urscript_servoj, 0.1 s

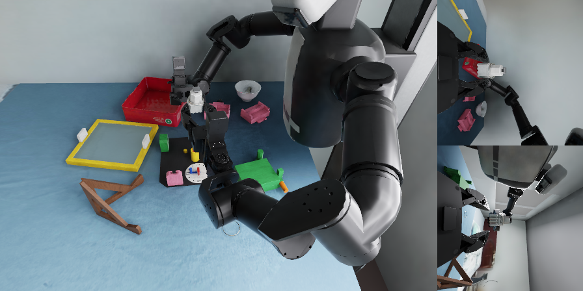R joints -73 -40 116 -75 -107 -54 85, 399 -42 220, -28 90 32, 96 26 9, 61. L joints 97 110 60 -120 59 -39 -13, 377 21 252, 26 -96 12, -96 -28 -9, 46. Camera 315 703 724, -1 -73 -68, -100 1 0
servoj([-1.2792, -0.6929, 2.0263, -1.3031, -1.8731, -0.9396, 1.4780]) # right
rq_move(88) # right
servoj([1.6885, 1.9152, 1.0505, -2.0934, 1.0376, -0.6749, -0.2281]) # left
rq_move(129) # left

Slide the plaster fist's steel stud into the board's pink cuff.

servoj([-1.2973, -0.6788, 2.0445, -1.3443, -1.8386, -0.9476, 1.4170]) # right
rq_move(85) # right
rq_move(255) # left
